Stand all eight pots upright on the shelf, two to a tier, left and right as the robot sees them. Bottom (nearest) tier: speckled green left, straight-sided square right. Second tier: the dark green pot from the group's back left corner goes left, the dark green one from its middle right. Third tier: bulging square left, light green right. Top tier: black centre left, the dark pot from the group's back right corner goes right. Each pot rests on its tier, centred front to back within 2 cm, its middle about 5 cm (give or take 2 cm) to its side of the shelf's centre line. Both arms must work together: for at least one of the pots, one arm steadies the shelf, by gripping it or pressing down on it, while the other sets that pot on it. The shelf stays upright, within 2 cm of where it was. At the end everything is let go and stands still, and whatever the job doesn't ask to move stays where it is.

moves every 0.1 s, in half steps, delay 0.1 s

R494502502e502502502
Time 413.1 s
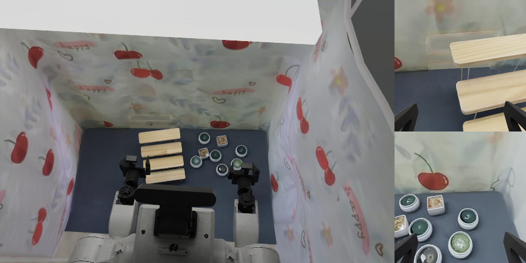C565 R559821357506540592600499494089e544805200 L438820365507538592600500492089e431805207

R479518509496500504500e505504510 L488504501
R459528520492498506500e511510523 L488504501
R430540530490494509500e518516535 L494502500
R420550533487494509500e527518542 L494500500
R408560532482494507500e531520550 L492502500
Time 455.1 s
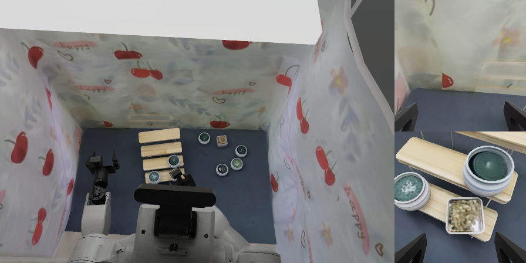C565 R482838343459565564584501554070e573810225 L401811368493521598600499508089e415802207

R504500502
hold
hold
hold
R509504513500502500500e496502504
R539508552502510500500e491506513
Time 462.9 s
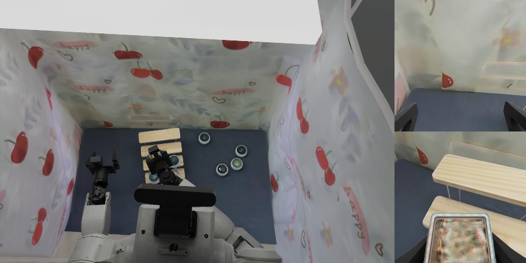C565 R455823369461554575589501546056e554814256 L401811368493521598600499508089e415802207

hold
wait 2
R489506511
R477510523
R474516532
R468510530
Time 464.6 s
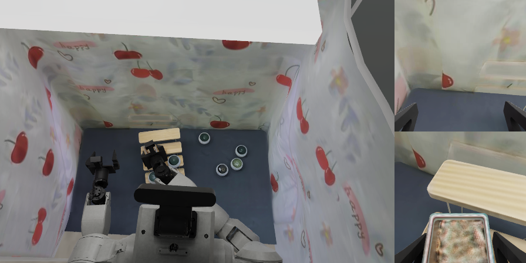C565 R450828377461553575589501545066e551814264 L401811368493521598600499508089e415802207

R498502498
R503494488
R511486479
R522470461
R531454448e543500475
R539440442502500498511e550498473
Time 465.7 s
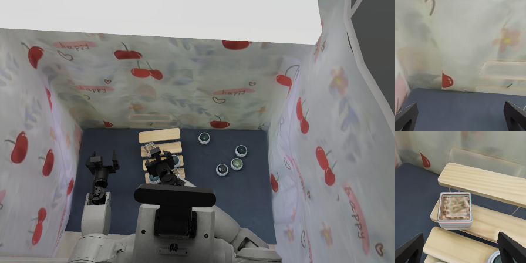C565 R459814364461553575589501545076e560814256 L401811368493521598600499508089e415802207

hold
R504502504e502500500
R513504513500502502500e502500494
R528508526502504506500e501502484
R549512541502506508500e498502474
R561522544503508510500e498502466
R573530546503508510500e498502460
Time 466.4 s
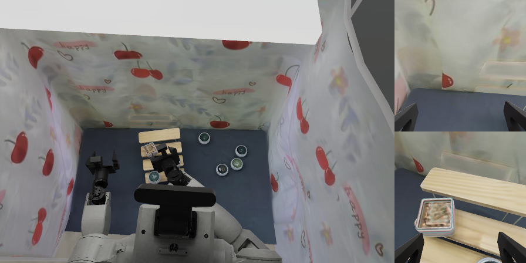C565 R466815370461550577590504543076e560814253 L401811368493521598600499508089e415802207

R591538547503508510500e497502454
R611546543502510508500e499502448
R622552535502508506500e499500444
R628560522502506504500e499498442
R639568510502506500500e498496438
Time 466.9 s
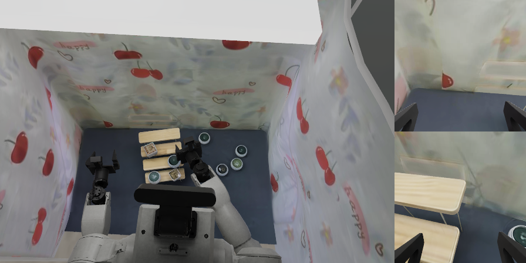C565 R494823383462544581592509537076e561814242 L401811368493521598600499508089e415802207

R646574493502504496500e500494438
R647578475500500494500e500492436
R644580461496500492500e502492438
R639578450494500492500e503490442
R627572440494496492500e501490446
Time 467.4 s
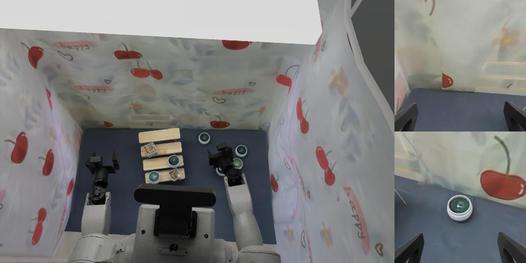C565 R533840381466545582593505536076e562813229 L401811368493521598600499508089e415802207

R614566435493496490500e501490450
R596560436492496492500e501490456
R577548441492496494500e500490464
R555534455494498494500e498492474
R528520472e497496482
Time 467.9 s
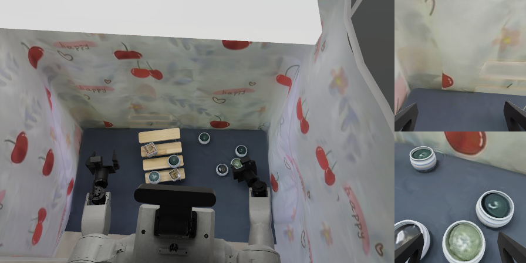C565 R561853368468553579592500538076e563810219 L401811368493521598600499508089e415802207

R503508488e498498492
R494504496
R496500498
R496500498
R496500498
R496500498
R496500498
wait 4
R495518510
R489536521
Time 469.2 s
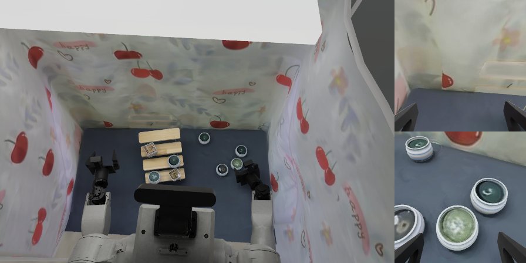C565 R563856365468553578592499539076e562810217 L401811368493521598600499508089e415802207

R486548529
R488540537
R494530534
R496524528
R497516520
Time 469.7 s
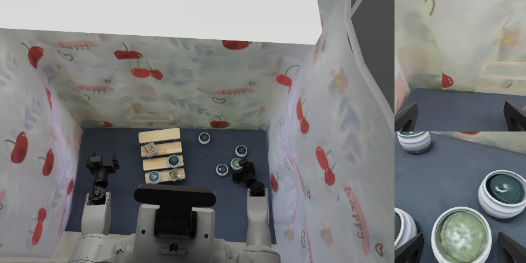C565 R559866370467554578592500539076e560812223 L401811368493521598600499508089e415802207

R499510516
R501504510502500500460
R502500506502500500460
R504500504500500500460
R504498504500500498460
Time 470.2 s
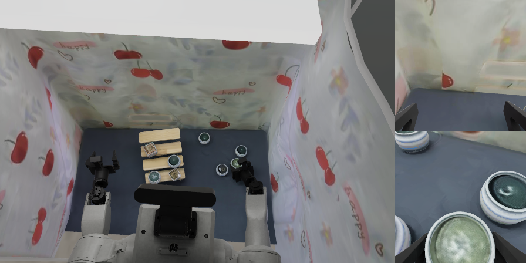C565 R559868372467553578592500539063e560813226 L401811368493521598600499508089e415802207

R504498504500500498460
R502488502
R500478502
R492460500
R484436503
R472426500
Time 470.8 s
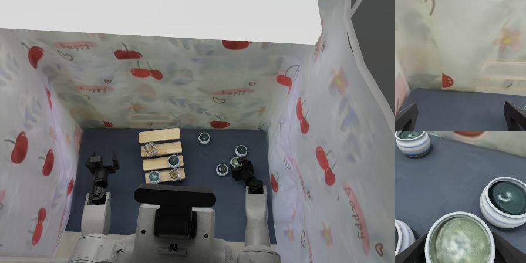C565 R558864373467554577592500539063e559812226 L401811368493521598600499508089e415802207

R462430498
R450436497
R442440497
R436444498
R434448498
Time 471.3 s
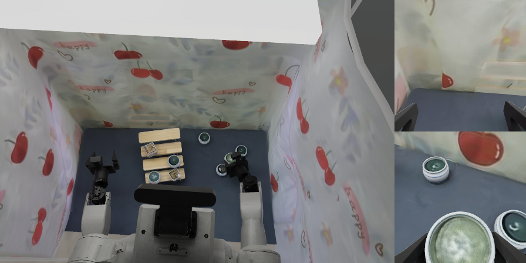C565 R547848373467554577592499539063e556812223 L401811368493521598600499508089e415802207

R460468498
R486484499
R504498498
R510502497
R506500498
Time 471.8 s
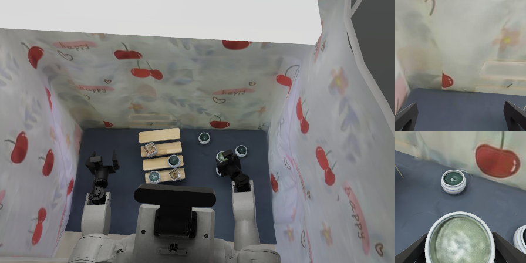C565 R538842372466553577592500540063e552812222 L401811368493521598600499508089e415802207

R504500498
hold
hold
hold
hold
hold
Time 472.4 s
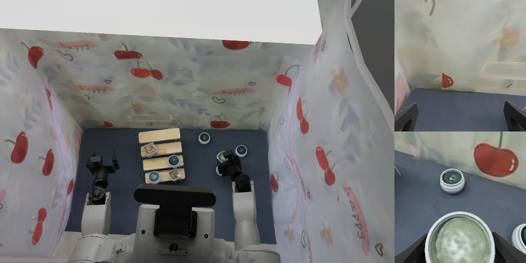C565 R538843372466554577592500540063e552812222 L401811368493521598600499508089e415802207

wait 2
R490496507e498502504
R465482520502500504490e503504516
R432462534506500506490e512506529
R391440547509496510490e519508545
R373432546508494508490e523508557
R370432538506494506490e530506564
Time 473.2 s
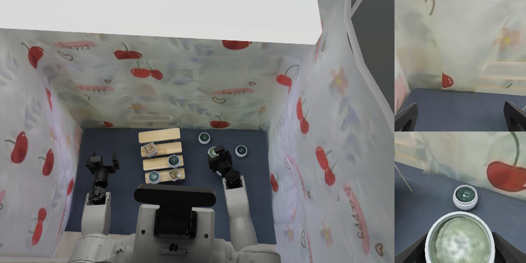C565 R524836378465551579592502539063e555813227 L401811368493521598600499508089e415802207

R369438522504494504490e534504566
R374448506500492500490e534502566
R385462491498492496490e534500564
R405474482498492494490e534498558
R427484478498492492490e529496548
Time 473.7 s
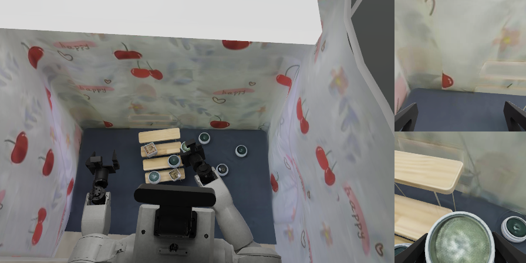C565 R491825378461551577590503543063e562814241 L401811368493521598600499508089e415802207

R449492479498494492490e522496539
R471494490e516496525
R490494499e507498514
R502496504
R498496502
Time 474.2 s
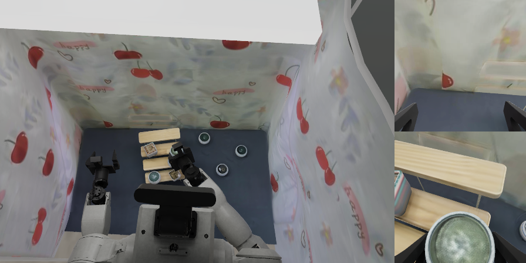C565 R481824374461554574588500547063e566813248 L401811368493521598600499508089e415802207

R498496502
R498496502
R496498502
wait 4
R489506509
R477510519
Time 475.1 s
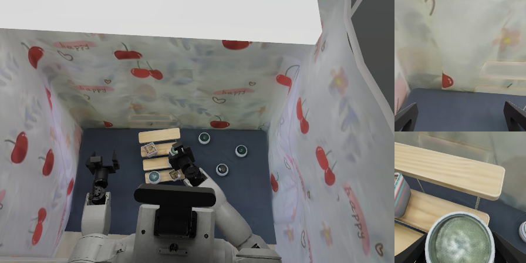C565 R481824374461553575588500547063e566813249 L401811368493521598600499508089e415802207

R471514526
R466514526
R475516520e490500529
R485514517e500498526
R497510512
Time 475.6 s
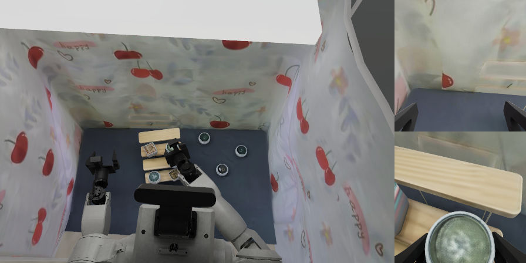C565 R476827379460553575589501546063e562814253 L401811368493521598600499508089e415802207

R500510508
R502508502498500498514
R502502502500500498514
R500500500500500500513
hold
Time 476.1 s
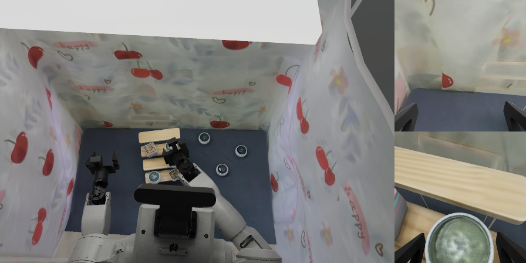C565 R474828381460553575588501547074e562813256 L401811368493521598600499508089e415802207

R502504498
R500506498
R500504498
R507494490
R513486479
R528470464
R540458458e549492477
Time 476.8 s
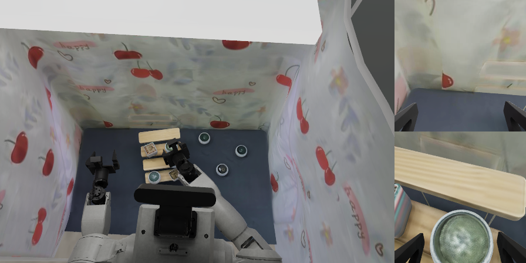C565 R475826378460553575588501547075e564813254 L401811368493521598600499508089e415802207

R550446467500502498506e557488487
R553444477500500498506
R531464490
R512488495
R498508496
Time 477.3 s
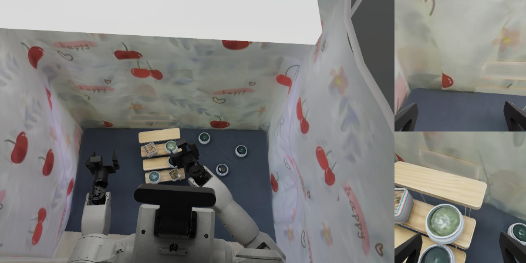C565 R486813374461552576589500546080e573811251 L401811368493521598600499508089e415802207

R498508494
R500506498
R500504498
R500504498
R500504498
hold
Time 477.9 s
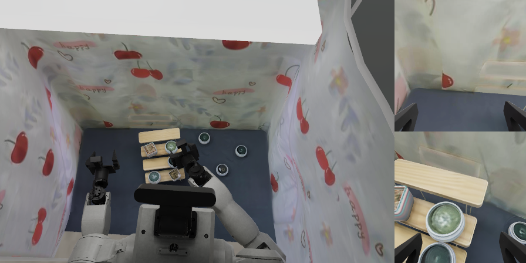C565 R485814373460552575589500546080e573811251 L401811368493521598600499508089e415802207

hold
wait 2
R504500508e496500500
R516504529504502502500e488504501
R535510554506502504500e476506497
R559516577508506504500e464508496
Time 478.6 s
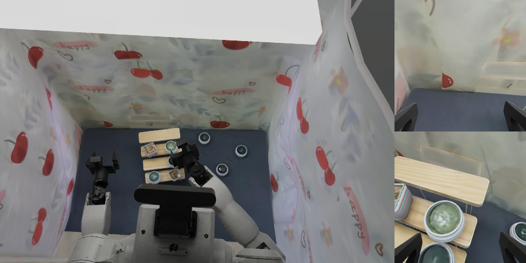C565 R487816376459552575588501547080e572812251 L401811368493521598600499508089e415802207

R575528584508506502500e456510495
R579544573506502502500e451510493
R588560561e449510489
R591574545498500498500e449508489
R586582525494498498500e451508489
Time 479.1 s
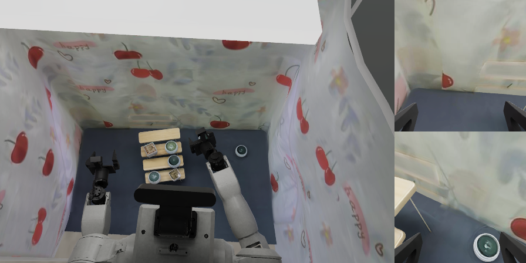C565 R508825395460548579589498546080e562814249 L401811368493521598600499508089e415802207

R571578508492496498500e459506490
R552564497494498498500e469504492
R528540496496498500500e480502493
R506514498e488502499
R496500500
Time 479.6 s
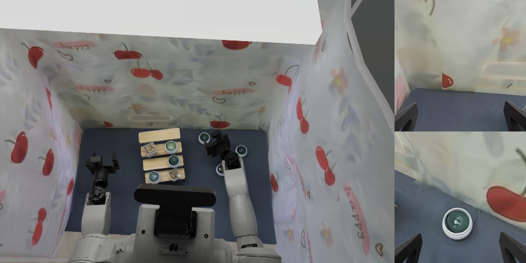C565 R525841396460553575588500547080e555815247 L401811368493521598600499508089e415802207

R498494504
R500494504
R498494502
R498496502
R500496502
hold
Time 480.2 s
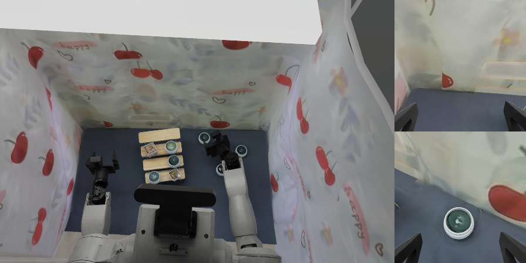C565 R524841396460553575588500547080e554815248 L401811368493521598600499508089e415802207

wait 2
R491522513
R483544525
R480558531
R478558531
R482554531
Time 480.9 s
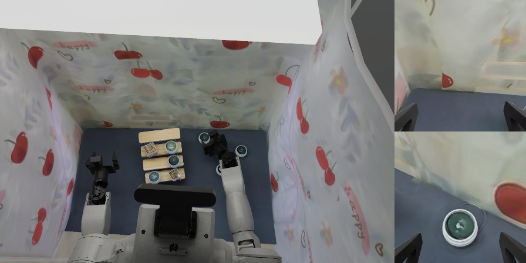C565 R521849400459552575588500548080e552815252 L401811368493521598600499508089e415802207

R484554533
R484556531
R482556533
R486544527
R489532521
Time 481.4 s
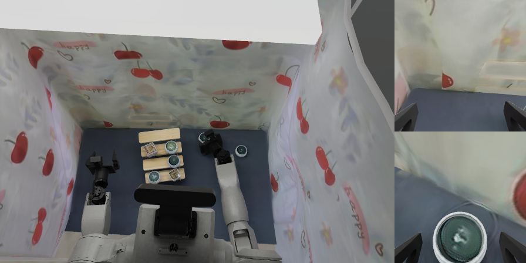C565 R517864408459552575588500548080e548814260 L401811368493521598600499508089e415802207

R495520514
R497512512
R498506506500502500460
R500504502500502500460
R500502500500500500460
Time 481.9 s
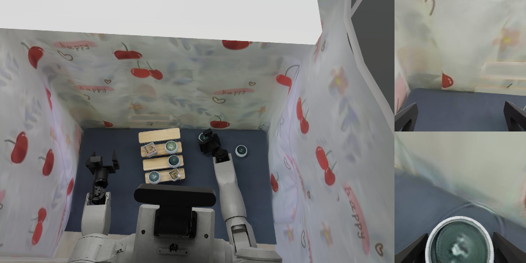C565 R516867410459552575588500547065e546814264 L401811368493521598600499508089e415802207

R502500500500500500460
R502500500500500500460
R502502500500500500460
R502492500
R500480498
R499458488
